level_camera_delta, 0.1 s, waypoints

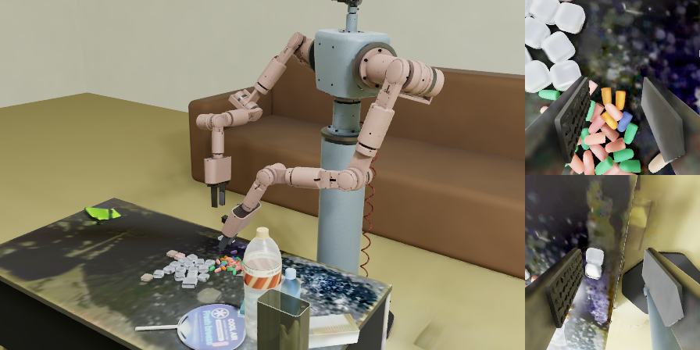R -177 819 1914, -1 98 -21, 44 19 88, 49. L -133 874 1673, -44 87 23, 47 0 88, 40. Camera 943, 0 34 94, 100 0 0

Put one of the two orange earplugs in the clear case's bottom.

R497492513498497501501 L500507498501501501500
